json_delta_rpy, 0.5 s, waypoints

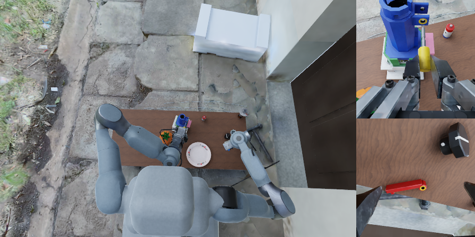R 356 -427 221, 21 -25 -94, 89 46 8, 98. L 383 -59 361, 68 -22 -70, -28 -96 2, 13. Camera 70 -38 1529, 31 1 -95, 3 -100 0

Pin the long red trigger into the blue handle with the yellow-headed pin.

{"right": {"position": {"x": -12.8, "y": -39.0, "z": -13.8}, "rotation": {"roll": -11.7, "pitch": -1.4, "yaw": 4.8}, "grip": 0.98}, "left": {"position": {"x": 0.2, "y": 0.3, "z": -0.2}, "grip": 0.00}}
